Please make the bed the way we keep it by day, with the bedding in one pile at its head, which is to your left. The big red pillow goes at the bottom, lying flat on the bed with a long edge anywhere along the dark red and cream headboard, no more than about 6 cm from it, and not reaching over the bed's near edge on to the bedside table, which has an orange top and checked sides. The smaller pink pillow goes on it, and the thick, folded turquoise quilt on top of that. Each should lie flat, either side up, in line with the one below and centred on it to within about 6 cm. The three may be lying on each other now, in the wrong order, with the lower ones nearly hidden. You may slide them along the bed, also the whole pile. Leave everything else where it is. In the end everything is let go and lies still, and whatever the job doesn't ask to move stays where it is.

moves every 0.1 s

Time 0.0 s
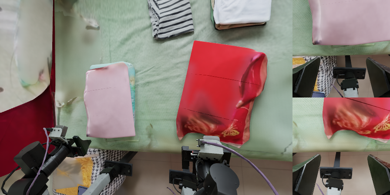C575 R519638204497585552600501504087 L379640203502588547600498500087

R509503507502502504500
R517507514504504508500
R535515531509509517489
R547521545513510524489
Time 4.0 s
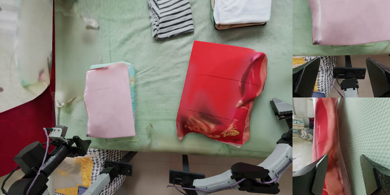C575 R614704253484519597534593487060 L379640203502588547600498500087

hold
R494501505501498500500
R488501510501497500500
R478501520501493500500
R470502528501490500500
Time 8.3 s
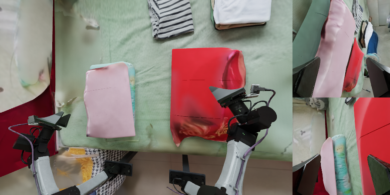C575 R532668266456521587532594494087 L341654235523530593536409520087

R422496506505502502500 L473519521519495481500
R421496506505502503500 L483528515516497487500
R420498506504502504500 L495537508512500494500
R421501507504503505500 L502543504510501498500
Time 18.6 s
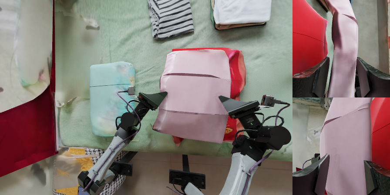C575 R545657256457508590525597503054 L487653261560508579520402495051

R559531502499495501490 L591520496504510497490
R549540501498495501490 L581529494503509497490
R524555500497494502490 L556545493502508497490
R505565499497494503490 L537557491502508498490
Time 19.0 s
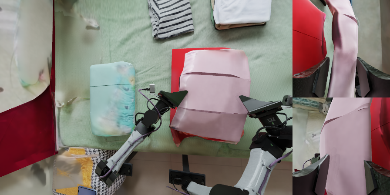C575 R563667257459508591525597503054 L506663263562507578519402494051

R492566499497494503490 L524561490501508499490
R488563497497494504490 L519563488501508501490
R486562496496494504490 L518565486500508502490
R485561495496495504490 L517568485499507503490
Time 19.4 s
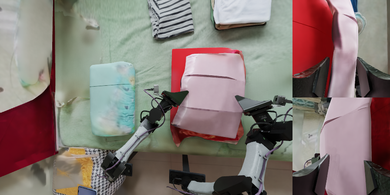C575 R564682258459509591525597502054 L507678264562509578520402495051

R488546494496495504490 L513555486499506503490
R490535494496496504490 L509545488498505504490
R493520494496497504514 L505530490498504504514
R496514494496498504500 L502524493498503505507
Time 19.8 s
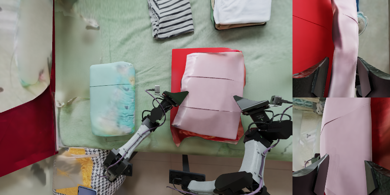C575 R564685258459509591525597502061 L507683263563509577520402495057

R500508494496500503523 L498519496498502505524
R505504494496502503512 L491511502498498504518
R518499494496506503516 L478508505497493504523
R530497493496511503510 L466511508496487505511
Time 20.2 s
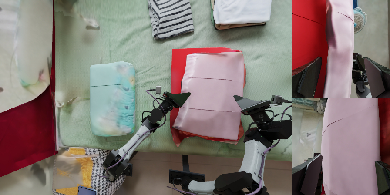C575 R564684258459508591526596503084 L508681261565508576519402493083

R545495493495518504506 L448510510496480505506
R559496491495525504500 L434508514496473504500
R559497492495525504500 L434504517497472504500
R551499494496522503500 L438498520499473502500
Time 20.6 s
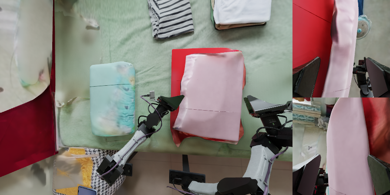C575 R577680257475509596525597498087 L499682258556513582524403500086

R533503496496515503500 L449495523501477501500
R520506496496510503500 L458498522501481500500
R514508495496507503500 L465502520500485500500
R512508495497506502500 L468503517500487500500
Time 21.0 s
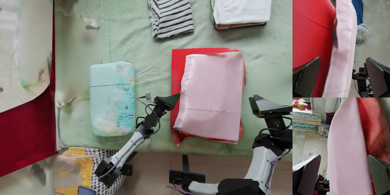C575 R581679257480509598524597496087 L495681260550513586524403501086

R512508494497506502500 L469503517500487500500
R511508494497505502500 L469503517500487500500
R510508494497504502500 L473499516501489499500
R506508495497503502500 L482496511501492499500
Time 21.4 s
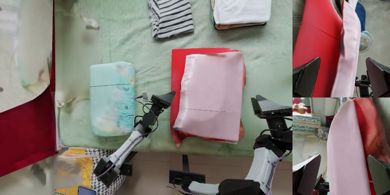C575 R584679256484509598524597495087 L489683264542515589526403504086

R502508496497502502500 L492494505502496499500
R498507498497500502500 L500494501
R497508498497500502500 L502496499
R497507498 L503500498
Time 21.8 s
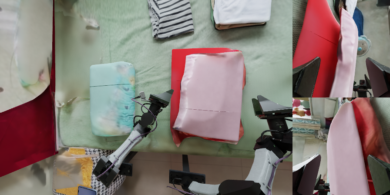C575 R584680256486511598522597493087 L487681265539513591524403503086

R497506499 L503501498
R498503500 L503501498
L503501498
L502502498
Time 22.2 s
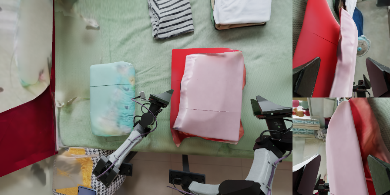C575 R584681255486512598522597491087 L487681265539513591524403503086

L502501499
L501501499
hold
hold
R502487500 L499493499
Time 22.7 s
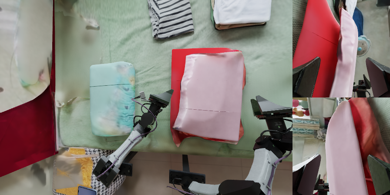C575 R584681255486512598522597491087 L487681265539513591524403503086

R504475500 L497485499
R505449501 L491468499
R508427502 L486457498
R488428503502498499500 L465462497
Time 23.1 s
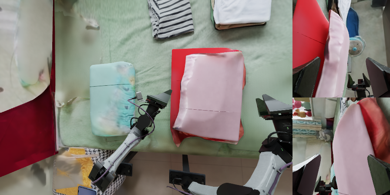C575 R585668256486511598523597492087 L485669264539509591522402500086

R467443503501497500500 L446473496497500502500
R438475505499496502500 L423496494495500503500
R416500511497495505500 L412513491494501504500
R405512514496494505500 L409519488494503504500
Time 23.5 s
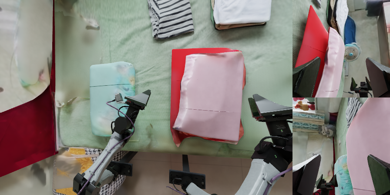C575 R565657256480512597524597493087 L458663263534511593521402503086

R407506516499495503500 L412513486496505503500
R414496515503498500500 L416504485499507502500
R417491514505499499500 L418499484501508502500
R417490514505499499500 L419500483501509502500
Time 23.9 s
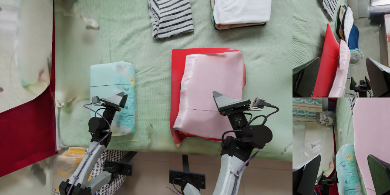C575 R532659260472515595524597492087 L424664261531513594521402507086

R417491515504499500500 L420502482501509502500
R417493516504500501500 L421503482501510502500
R418494516504501501500 L422505481500510502500
R418495516504501502500 L422505481500510501500
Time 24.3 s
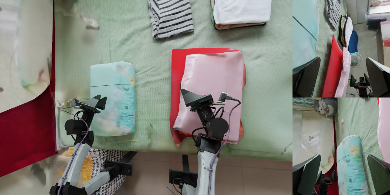C575 R501659263466515593526596494087 L392662258529511595521402505086

R418494516504501502500 L422506483499511501500
R418493516504501502500 L420507487498511501500
R418493518503502502500 L418513489496511500500
R417493521503502503500 L418518487495510498500
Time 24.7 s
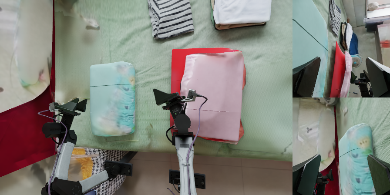C575 R471657264460514591528596497087 L361659255529508595524403501086

R417495525503502503500 L417520486494510497500
R427513524501502503500 L430529487494509496500
R437526522500503503500 L442537488494509496500
R458546519500504503500 L469556491494509494500
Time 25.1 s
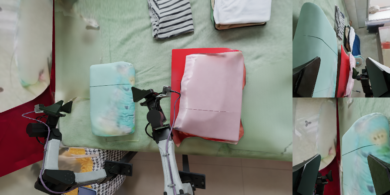C575 R446661268457515589529596498087 L335662252530509595526403502086

R472556517501504503500 L486568494494508494500
R484564515503504504500 L500578496495507494500
R490573511503503504500 L506582497497506496500
R491576507503502504500 L508582497498505497500
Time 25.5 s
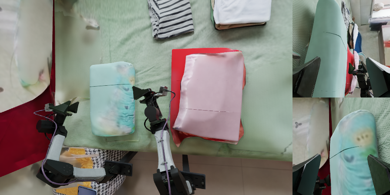C575 R442682271460517590530595496087 L334680251533512594522403505086

R490571505504501505500 L508579497499504498500
R490549503505501505500 L508562498500504499500
R491531502506501506500 L506548498501504500500
R492513501506501505500 L505532498500504500500
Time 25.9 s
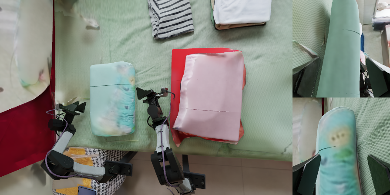C575 R440698271460516590530595496087 L334694251533512594522403504086

R494506502505501505500 L505525498499504499500
R495508501503500504500 L506524497498504497500
R495511500501500504500 L506524497498504497500
R496513500500500503500 L506524496497504496500
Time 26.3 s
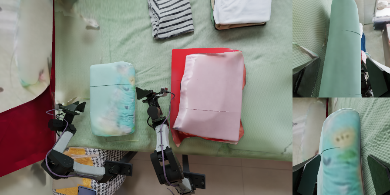C575 R440696272460512591528596499087 L334694251533511594524403502086

R496515499500500503500 L507525496497504496500
R496513499 L506523497497503496500
R497507500 L504515497498502497500
R498499501 L503506499
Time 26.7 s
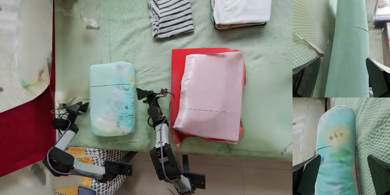C575 R439701271460513591526596498087 L335700250536512593521402504086

R499495502
R500497501
hold
hold
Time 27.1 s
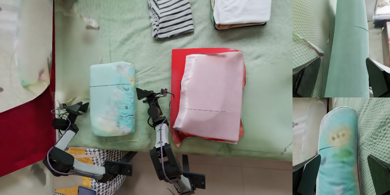C575 R439700272460511591526597499087 L335700250536512592521402504086

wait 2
R492501497499499500500 L508500503500502500500
R485501493500498500500 L515500507500504500500
R475502487500496500500 L526500512500506500500
R470502484500494500500 L533500515500508500500
R470503483499494500500 L535501514500508500500
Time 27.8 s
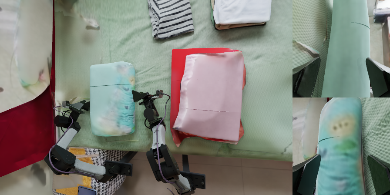C575 R431700267455511589526597501087 L343700253542512590521402503086

R472503484499495500500 L533501512500507500500
R469502483500494500500 L533501510500508500500
R466501481500492500500 L535500510500509499500
R458496474501487501500 L543499506500513497500
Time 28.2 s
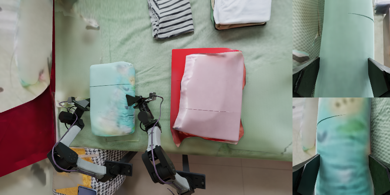C575 R422701262450511586525597502087 L353701256549512586521402502086

R452490467501483503500 L550499501499516495500
R440480456503476505500 L563496497499523493500
R427469444506470506500 L577492493499528491500
R425455443509468508500 L578485493500530492500
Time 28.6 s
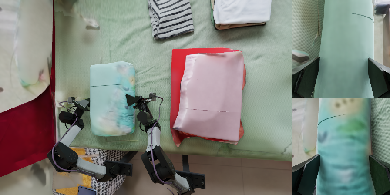C575 R421700262451511587524597500087 L353701256549512586520402502086

R423442442513467510500 L579478492502531492500
R424420442516467511500 L578467493504532494500
R425399442520467513500 L578455493506532495500
R426380441522467514500 L577442493508532497500
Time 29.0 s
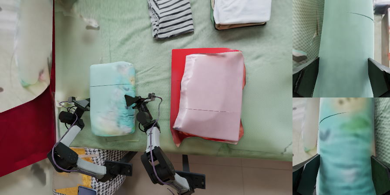C575 R420700262451512586525597501088 L354699256550512586518402503086

R430362442523468517500 L576431493509532498500
R500500500500500500500 L500500500500500500500
R500500500500500500500 L500500500
R497498499 L501502500
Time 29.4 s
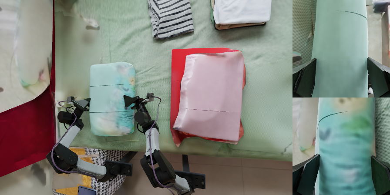C575 R419699261451515586529596500088 L354697256551511585520402501087

R495496498502498502500 L502501500
R494495497502498502500 L502500500
R494495497502497502500 L502500501
R494495497502497502500 L502500501
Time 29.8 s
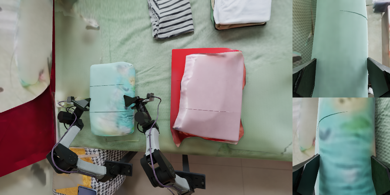C575 R419699261451515586529596500088 L354697256551511585520402501087

R494494496502497502500
R495494497501498502500
R495494497
R495495497
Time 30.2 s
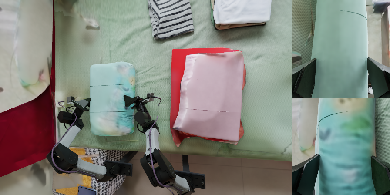C575 R419699261451515586529596500088 L354697256551511585519402501087

R495497497502498502500 L503502502500501499500
R494499497502497503500 L505504503
R484498490503493505500 L517506504499506499500
R473497482504488507500 L529508503499510498500
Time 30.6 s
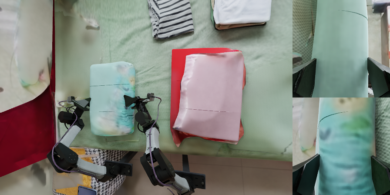C575 R419699261451512586528596502088 L354698257551511586519402501087

R463492472503483507500 L539506500498514496500
R452487462503478507500 L550506498497519494500
R442475452504473508500 L560502495497523493500
R432464442506468510500 L570498492498528491500
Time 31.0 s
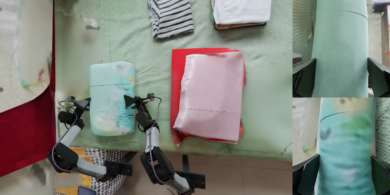C575 R419699261451510587527596504088 L354698257551510585519402500087

R432452443508468512500 L570491492499528492500
R432440444511469513500 L569485493500528493500
R433426444513468515500 L569477493501529493500
R433411443515468517500 L568469493503529494500
R433395443517468518500 L568460493504530495500
R434380442520468520500 L568451494505530496500
R435367441520468521500 L568442493506530496500
R436356440521468522500 L568433493507530497500
R436350439522468522500 L568426493507530497500
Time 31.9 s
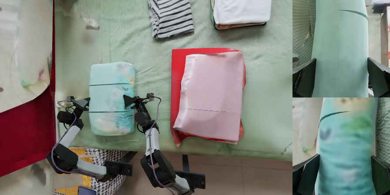C575 R419696261451513586528596501088 L355695257551511586519402502087

R437345439522468523500 L568421492508531498500
R437341438523468523500 L567417492509531498500
R437339438523468524500 L567415491509531498500
R437337438523468524500 L566415489509530498500
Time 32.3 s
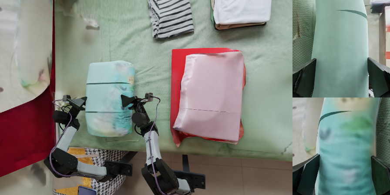C575 R420687261451515586530596500088 L355687258551511585518402502087

R438336438523468524500 L566414487509530498500
R438341437524468525500 L566419487509530499500
R439347437524468525500 L566424486510530499500
R439356436524468525500 L566433486510530499500
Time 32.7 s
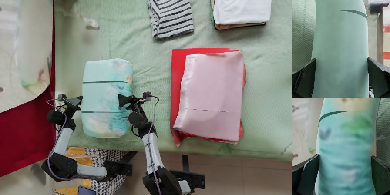C575 R420679261452516586530595499088 L355679259551511585518402502087

R439362436524468525500 L567440485510530499500
R439365436524468526500 L566442485510530499500
R439365436524468526500 L566441485510530499500
R439365436524468526500 L566441485510530499500
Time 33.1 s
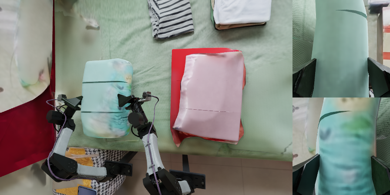C575 R420679261452517586531595499088 L355679258551512585518402503087

R439365436524468526500 L566441485510530499500
R439365437525468526500 L566441486511530499500
R439365437525468526500 L566441486511530499500
R439365437525468526500 L566441486511530499500
R444362435525467526500 L575434485511531499500
R448360434525467526500 L583428484511532499500
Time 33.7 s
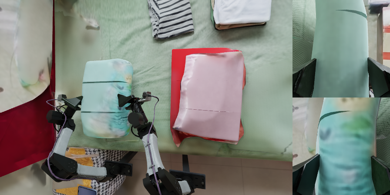C575 R420678261452517586531595499088 L355679259551512585518402503087

R468353436525467525500 L602415483511533500500
R486347438525468524500 L619403481512534500500
R507345439525468522500 L640394478512535500500
R518349440524469520500 L650391474512536500500
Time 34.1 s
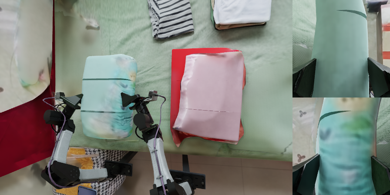C575 R433665262453514587529596500088 L369665262551511585521402499087

R521357440523469517500 L652393468511536499500
R520366439522468515500 L650396463511536498500
R518374439520468513500 L648398459511535498500
R516381438518467511500 L645397456511534497500
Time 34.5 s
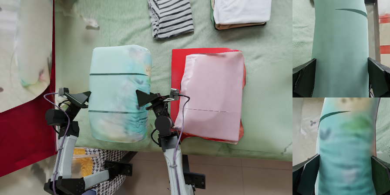C575 R460649263457511590529596502088 L396648263557510582522403496087

R515389439517467510500 L644397454511533497500
R514393440518466509500 L643393452514532496500
R514403443518466508500 L644398449515531494500
R515414445518466506500 L645402446517530492500
